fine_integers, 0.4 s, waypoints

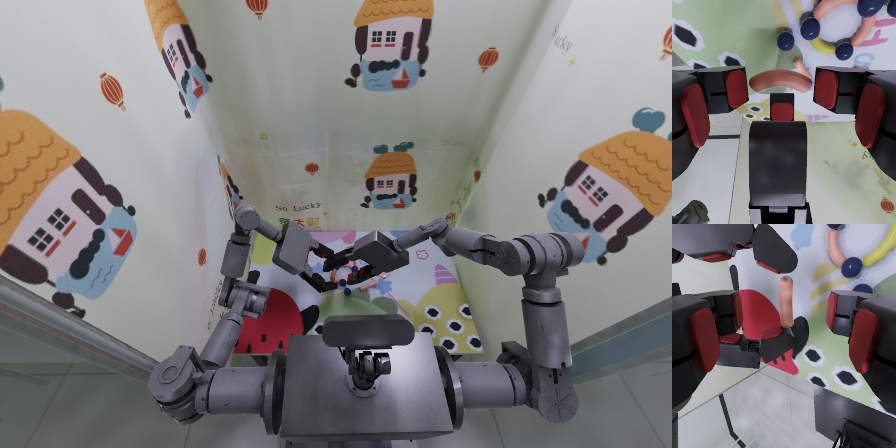R 446 34 184, 10 64 -76, -12 -75 -65, 106. L 453 53 155, -10 -67 -74, 98 -18 3, 54. Camera -124 56 1162, 65 -1 -76, -2 -100 0
44602,3434,18450,-24315,1852,-691,10600,45268,5253,15471,19696,16198,-7317,5422

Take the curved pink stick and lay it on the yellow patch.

44570,3450,18420,-24324,1856,-679,9789,45324,4090,17057,19764,16077,-7352,4342
